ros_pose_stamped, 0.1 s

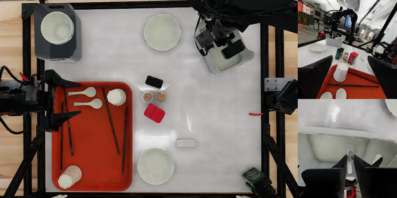R 225 -231 64, 9 -15 -99, 86 50 0, 12. L 11 217 170, 9 -99 -8, -95 -11 30, 79. Camera 6 -9 697, 0 3 -100, -1 -100 -3
right_pose: {position: {x: 0.2255, y: -0.2315, z: 0.0645}, orientation: {x: 0.497, y: 0.864, z: -0.043, w: 0.075}}
right_gripper: {position: 0.0120}
left_pose: {position: {x: 0.0111, y: 0.2166, z: 0.1695}, orientation: {x: 0.609, y: -0.409, z: 0.426, w: 0.529}}
left_gripper: {position: 0.0792}

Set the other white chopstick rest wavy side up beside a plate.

right_pose: {position: {x: 0.2233, y: -0.2255, z: 0.1029}, orientation: {x: 0.542, y: 0.837, z: -0.035, w: 0.064}}
right_gripper: {position: 0.0082}
left_pose: {position: {x: 0.0111, y: 0.2167, z: 0.1697}, orientation: {x: 0.609, y: -0.409, z: 0.426, w: 0.529}}
left_gripper: {position: 0.0798}
